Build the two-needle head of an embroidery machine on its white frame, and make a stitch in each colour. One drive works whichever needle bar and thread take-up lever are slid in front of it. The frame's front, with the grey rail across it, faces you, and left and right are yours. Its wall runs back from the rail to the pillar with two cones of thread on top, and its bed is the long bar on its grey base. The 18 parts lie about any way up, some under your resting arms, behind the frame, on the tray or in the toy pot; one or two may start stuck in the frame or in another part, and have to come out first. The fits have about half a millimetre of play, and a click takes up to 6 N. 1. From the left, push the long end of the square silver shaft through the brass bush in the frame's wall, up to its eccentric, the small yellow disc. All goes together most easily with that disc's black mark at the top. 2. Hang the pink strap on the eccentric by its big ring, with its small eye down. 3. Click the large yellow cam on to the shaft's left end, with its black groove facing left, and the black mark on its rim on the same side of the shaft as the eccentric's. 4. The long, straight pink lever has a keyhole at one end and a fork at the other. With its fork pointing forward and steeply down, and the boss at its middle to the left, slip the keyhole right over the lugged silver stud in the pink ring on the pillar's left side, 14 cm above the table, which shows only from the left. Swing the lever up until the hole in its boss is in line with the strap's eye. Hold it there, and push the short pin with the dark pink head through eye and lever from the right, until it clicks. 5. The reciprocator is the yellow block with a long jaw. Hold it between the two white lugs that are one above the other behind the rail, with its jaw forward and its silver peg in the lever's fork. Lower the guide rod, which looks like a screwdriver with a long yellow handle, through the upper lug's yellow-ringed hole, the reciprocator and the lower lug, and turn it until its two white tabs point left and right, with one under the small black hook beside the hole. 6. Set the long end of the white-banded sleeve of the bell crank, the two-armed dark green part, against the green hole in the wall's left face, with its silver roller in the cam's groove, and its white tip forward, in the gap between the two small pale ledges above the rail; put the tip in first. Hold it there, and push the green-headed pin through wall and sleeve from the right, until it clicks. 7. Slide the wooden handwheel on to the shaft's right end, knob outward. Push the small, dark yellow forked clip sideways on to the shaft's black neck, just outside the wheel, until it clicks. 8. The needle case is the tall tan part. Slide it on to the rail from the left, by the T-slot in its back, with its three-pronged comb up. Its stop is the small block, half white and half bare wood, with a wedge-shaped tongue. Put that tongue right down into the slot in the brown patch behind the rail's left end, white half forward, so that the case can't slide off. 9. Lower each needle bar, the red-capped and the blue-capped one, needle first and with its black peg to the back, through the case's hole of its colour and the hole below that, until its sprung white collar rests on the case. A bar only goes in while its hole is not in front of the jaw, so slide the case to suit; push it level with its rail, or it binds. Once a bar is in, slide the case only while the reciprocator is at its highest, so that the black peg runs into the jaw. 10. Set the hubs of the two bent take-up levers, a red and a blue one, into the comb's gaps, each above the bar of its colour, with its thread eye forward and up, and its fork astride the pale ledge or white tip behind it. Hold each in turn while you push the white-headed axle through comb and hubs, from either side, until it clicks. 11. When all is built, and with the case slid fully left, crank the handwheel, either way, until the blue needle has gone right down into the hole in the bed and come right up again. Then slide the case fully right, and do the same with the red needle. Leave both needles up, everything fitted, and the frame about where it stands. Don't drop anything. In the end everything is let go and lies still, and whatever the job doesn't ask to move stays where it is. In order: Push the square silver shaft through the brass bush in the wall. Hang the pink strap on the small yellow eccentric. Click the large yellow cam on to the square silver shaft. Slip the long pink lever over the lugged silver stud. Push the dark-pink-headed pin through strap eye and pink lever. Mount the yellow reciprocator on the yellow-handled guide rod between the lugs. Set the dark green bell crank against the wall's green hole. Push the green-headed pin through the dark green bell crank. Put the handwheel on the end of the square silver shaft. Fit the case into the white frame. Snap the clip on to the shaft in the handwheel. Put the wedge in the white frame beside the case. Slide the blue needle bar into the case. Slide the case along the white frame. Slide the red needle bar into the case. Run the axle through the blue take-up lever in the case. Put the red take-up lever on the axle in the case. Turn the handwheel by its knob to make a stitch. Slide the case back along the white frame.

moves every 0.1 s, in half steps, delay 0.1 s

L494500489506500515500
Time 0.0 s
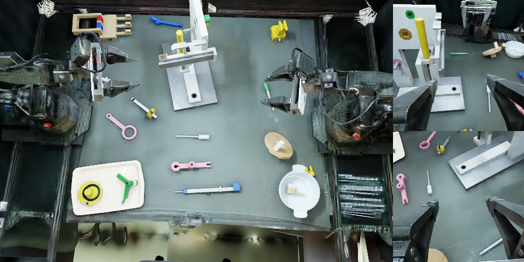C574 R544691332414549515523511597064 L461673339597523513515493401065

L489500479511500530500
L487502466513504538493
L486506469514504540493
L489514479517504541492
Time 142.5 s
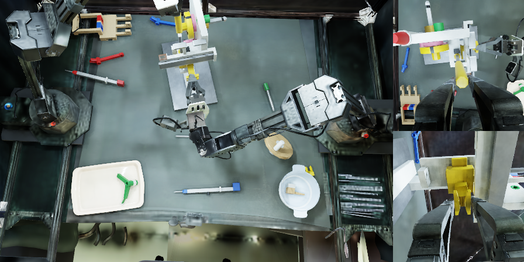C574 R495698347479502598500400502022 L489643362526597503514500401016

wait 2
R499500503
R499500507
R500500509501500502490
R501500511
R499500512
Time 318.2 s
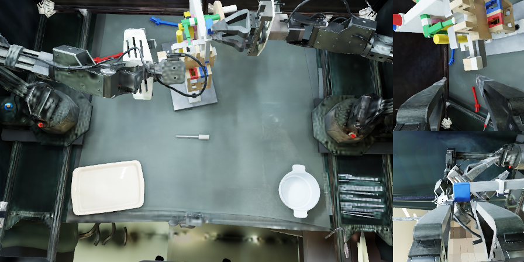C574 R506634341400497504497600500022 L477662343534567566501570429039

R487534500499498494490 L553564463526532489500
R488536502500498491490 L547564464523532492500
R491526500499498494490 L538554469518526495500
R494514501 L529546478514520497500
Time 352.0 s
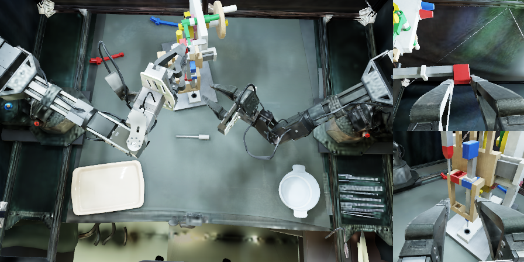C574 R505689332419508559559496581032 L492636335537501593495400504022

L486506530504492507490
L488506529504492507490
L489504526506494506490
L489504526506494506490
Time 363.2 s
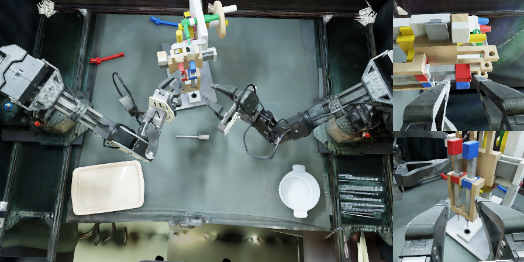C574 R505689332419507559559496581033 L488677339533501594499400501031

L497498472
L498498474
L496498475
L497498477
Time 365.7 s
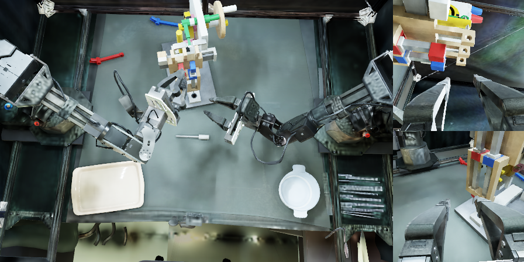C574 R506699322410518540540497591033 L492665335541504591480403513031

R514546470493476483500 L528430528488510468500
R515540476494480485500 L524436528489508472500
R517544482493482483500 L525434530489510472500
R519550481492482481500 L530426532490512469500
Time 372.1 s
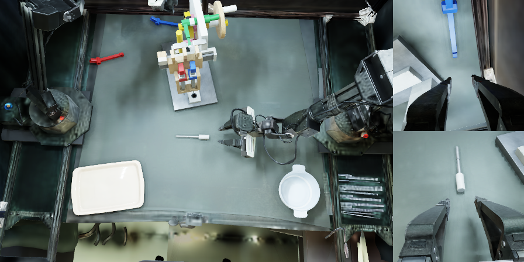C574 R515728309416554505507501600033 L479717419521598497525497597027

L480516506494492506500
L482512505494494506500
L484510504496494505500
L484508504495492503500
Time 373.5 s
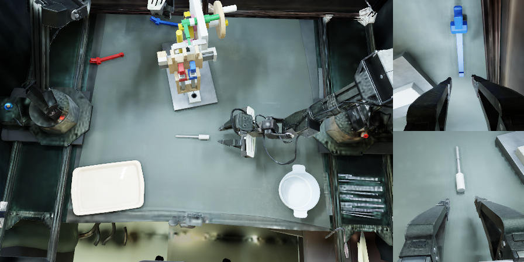C574 R515728309416554505507501600033 L476724419514599492522505597027

L496492502
L497492499
L500492500
L500494500
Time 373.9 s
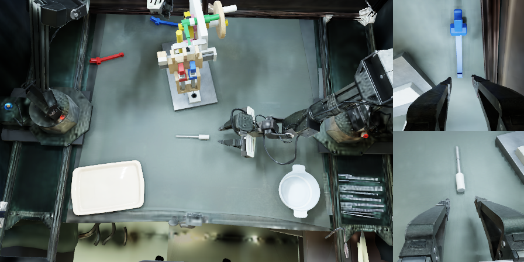C574 R515728309416554505507501600033 L475724419515598491521505598027

hold
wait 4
R481512503501498502500 L503522496503500501500
R466522504501496502500 L507538496
R466522504 L509536495
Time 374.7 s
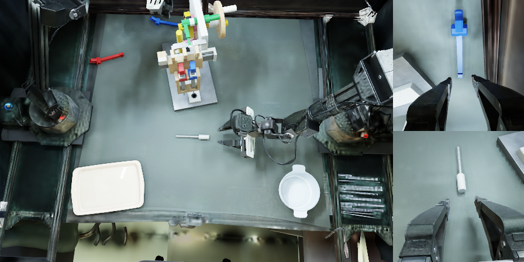C574 R513730309416554504505500600033 L475725420515599493520504598027

R467522506500498500500 L508540494503500501500
R468520503 L509546491
R472518503500498500500 L510544488
R477516503 L509540486
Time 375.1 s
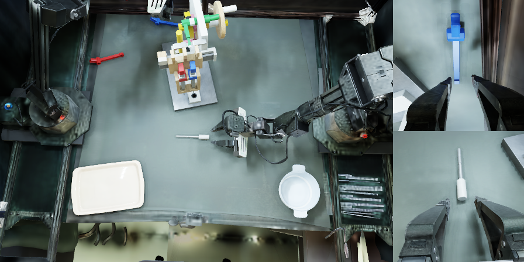C574 R509733309416554503504500600033 L476729420516599495518502598027

R479514502 L509538486
R479510502 L510536488
R481510503 L510536488
R479510502 L509534486
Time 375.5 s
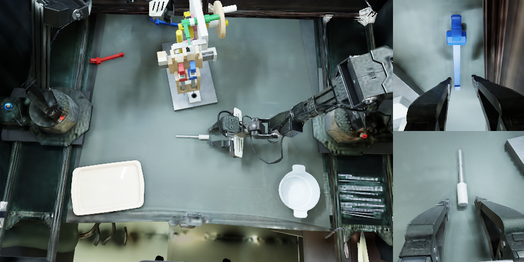C574 R506734310416554503503499600033 L476733420516599495518502598027

R485510501 L509528486
R488506502 L507526487
R489506501 L507524487
R490504503 L508524489
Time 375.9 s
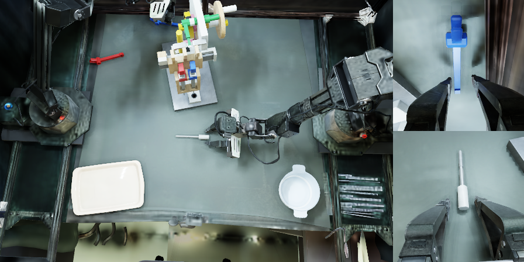C574 R505736309416554503503499600033 L476734420516599495518501598027

R492504502 L507520487
R494504501498500501468 L507520487499504503474
R495504503498500501468 L507518487499504503474
R495504503500500500482 L505518488499504503488
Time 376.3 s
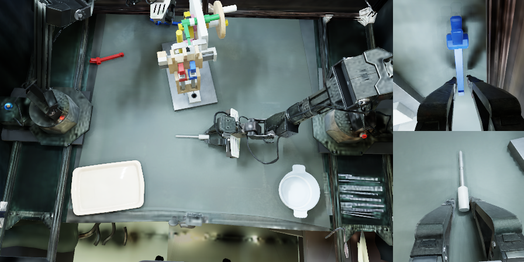C574 R504736309415553502503500600013 L476735420516599496519501598009

R495504503500502500488 L505516488499502503493
R498504501500502500489 L506514490499502503493
R500504500500500500489 L506514490499504503493
L505514488
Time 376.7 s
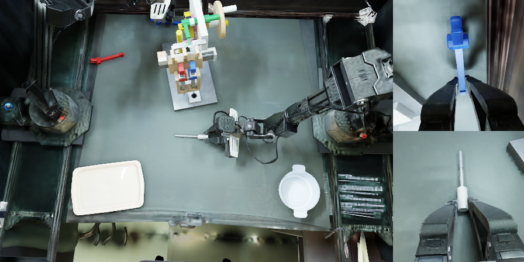C574 R504736310415553503504500600013 L476735420516599496518501598009

L505514488
L506514490
L506514490
L506514490
L506514490
L504514491
L506514490
L506514490
L506514490
L506514490
L503514489
L503514489
L505514488
L505514488
L505514488
L503514489
L505514488
R502484499 L505498488
R500470500 L503482489
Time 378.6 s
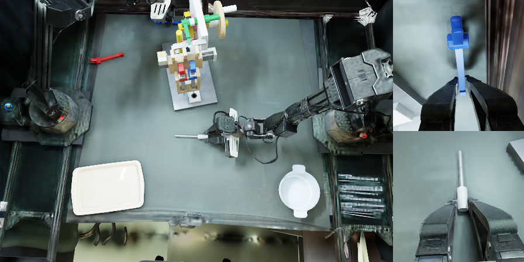C574 R503736310415553503503500600013 L476735420516599496519501598009

R500454500 L504466491
R497440499 L505454497
R496448500 L506456506
R496462500499500507490 L507460512504498495493
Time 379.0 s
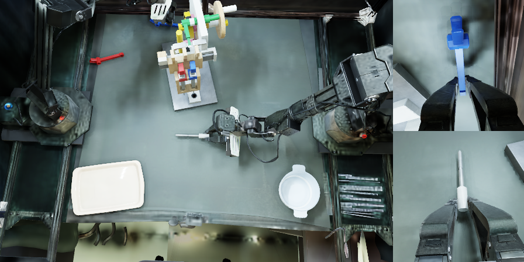C574 R504732310417556503503500600013 L476733417513599493520505598009

R494476501 L507470512504498495493
R496476500 L506474511504498495493
R495476498 L506474511504498495493
R496478500 L506474511504498495493
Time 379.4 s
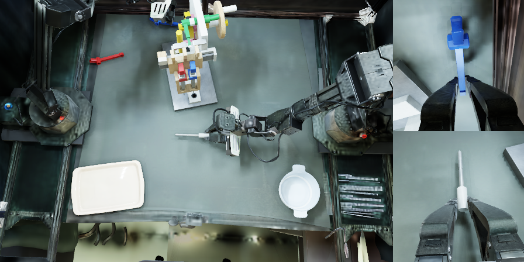C574 R504730310416555503503500600013 L477732417513599493520504598009

R497484499 L505480509
R498490501 L501488506
R498494501 L498496505
L502498504
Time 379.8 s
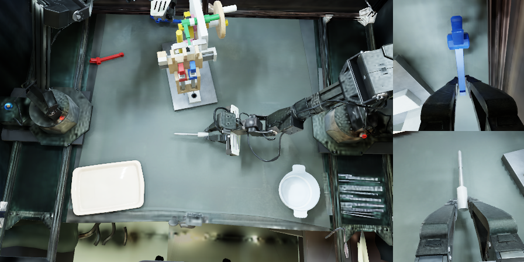C574 R504728310415553503503500600013 L477729418514599495520502598009

hold
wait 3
R502462517514494506490 L499460498
R504420537526488511490 L499422494501502497493
R512394548533486516490 L500388487
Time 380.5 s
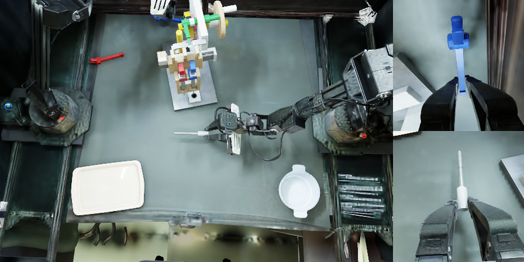C574 R504722312413550503499492600012 L477723418515599495520502598009

R519392549535488515490 L500378482502502495493
R529398541537488514490 L499376473502504495493
R534402539537488514490 L499378464500506496493
R540410538538490512490 L502382453500508496493
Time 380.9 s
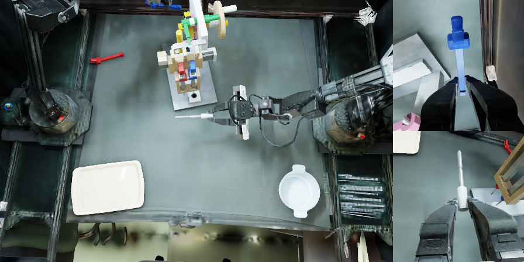C574 R508702320408539506493469595012 L476701415518598496521500598009

R543416538540492511490 L504384448499508494493
R546426536540494511490 L506388438499510494493
R546430535540494511490 L505392432499512494493
R540448529533496507490 L507410433497514495493
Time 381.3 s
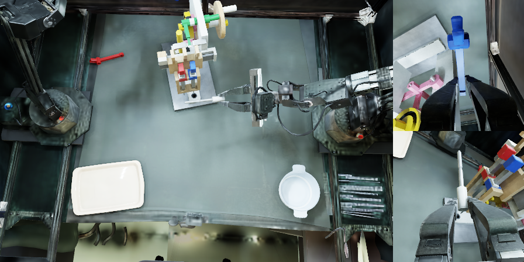C574 R516686326404528510492444583012 L477681405522597495526499597009

R532460526530498505490 L507426440497512495493
R527470522527498504490 L506436443497512495493
R517486516516500501490 L505462463496508497493
R515490515516502501490 L507466458495510496493
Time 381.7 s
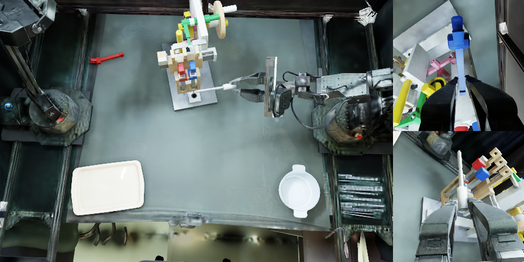C574 R521678330403521512494431572012 L477669396525597493532499595009

R517488516520502499490 L508464451495512496493
R521482523523502501490 L510450438497516495493
R514492518513502500490 L509468457496512497493
R511492517515502499490 L510472454495514496493
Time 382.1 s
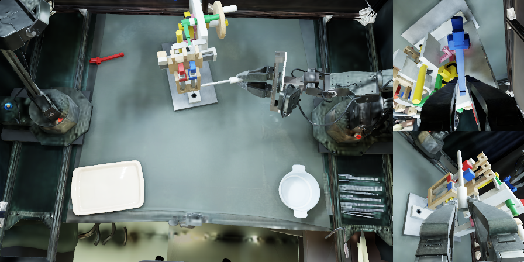C574 R525673333403517515496422562012 L478661388527596490538499592009

R512492519521502498490 L510470447494514497493
R515488524524504499490 L512460433494520494493
R509498518515504499490 L511476449495516496493
R507498517515504499490 L511480449495516496493
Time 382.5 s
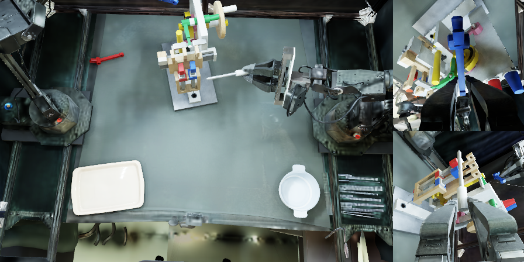C574 R528670336403513519499414551012 L478654379530594485545500589009

R506496520519504497490 L513476443494520497493
R508492528524504499490 L516468428493526495493
R503500519514504497490 L514482445495520496493
R500502521516504496490 L514486445494520497493
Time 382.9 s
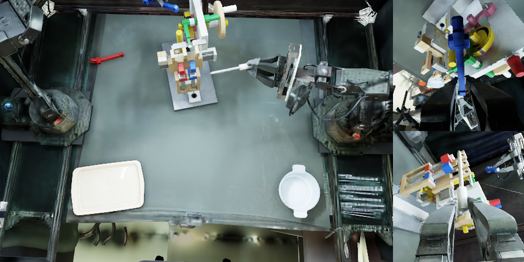C574 R531666340403508523501407537012 L480648368531593479556500583009

R497500524520504496490 L516486440493524495493
R497498529523506497490 L519482429492528493493
R493500538528508497490 L520484419489532492493
R487504539527508495490 L520486419489534492493
